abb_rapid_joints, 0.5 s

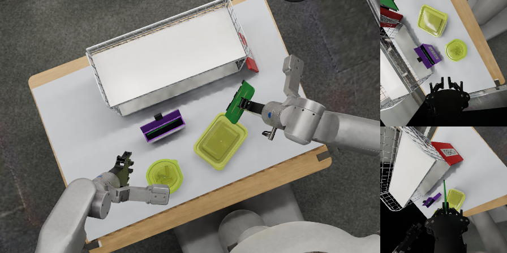R joints 22 42 -46 -123 128 -11 -79, 363 -98 230, 36 24 -90, -62 -65 -43, 4. L joints -93 72 127 -114 -1 5 -39, 332 239 192, 17 -30 -94, -83 47 -30, 13. Camera 285 88 1378, 7 -3 -100, -38 -92 0
T_ROB_R: MoveAbsJ [22.0,41.5,-45.7,-123.2,128.2,-10.8,-78.7], vmax, fine, tool0;
T_ROB_R: g_MoveTo 3.8;
T_ROB_L: MoveAbsJ [-93.3,71.8,127.5,-113.8,-1.4,5.2,-38.7], vmax, fine, tool0;
T_ROB_L: g_MoveTo 13.3;

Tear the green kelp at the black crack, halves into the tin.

T_ROB_R: MoveAbsJ [35.5,32.7,-56.9,-113.8,136.7,-29.4,-79.7], vmax, fine, tool0;
T_ROB_R: g_MoveTo 0.0;
T_ROB_L: g_MoveTo 12.3;
